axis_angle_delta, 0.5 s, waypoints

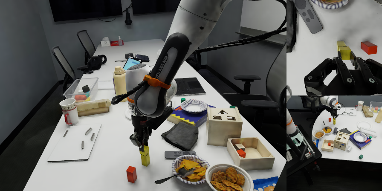R 576 124 98, 0 2 -100, -21 98 2, 29. Camera 86 540 625, 68 -61 -42, -70 -71 -8

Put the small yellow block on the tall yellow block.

position: 0.2 -0.5 -0.1; rotation: -0.81 -0.06 -0.58 1.4; gripper: 0.1
